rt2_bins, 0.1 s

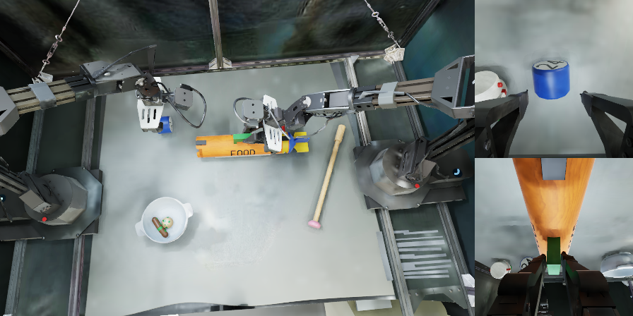R 128 -58 90, 2 68 -73, -100 4 1, 16. L 216 195 74, 0 1 -100, -100 5 0, 60. Camera -181 -17 835, 32 -1 -95, -9 -100 -1

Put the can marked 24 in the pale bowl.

0 128 128 128 128 128 128 255 128 127 125 127 128 130 0
